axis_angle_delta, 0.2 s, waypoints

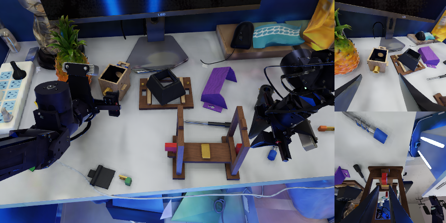R 323 -279 91, 9 38 -92, -97 26 1, 21. L 548 39 101, 78 -49 -38, -48 -87 13, 79. Camera 71 -12 607, 59 -15 -80, -25 -97 0

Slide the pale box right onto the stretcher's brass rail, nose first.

right position: 0.0 0.0 0.0; rotation: 0.70 -0.71 0.04 0.1; gripper: 2.0
left position: 1.8 -0.2 -1.3; rotation: -0.07 -0.91 -0.42 7.4; gripper: 8.0
